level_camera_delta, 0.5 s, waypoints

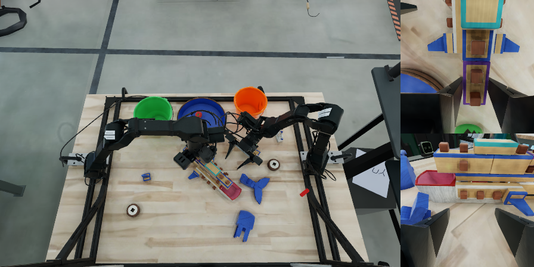R 126 975 326, -63 42 -65, -72 -3 69, 63. L -34 925 345, -1 100 1, -69 0 -73, 31. Camera 1021, -1 90 43, 100 2 0

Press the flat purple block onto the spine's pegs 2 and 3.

R500500500500500500499 L500509500500500500485
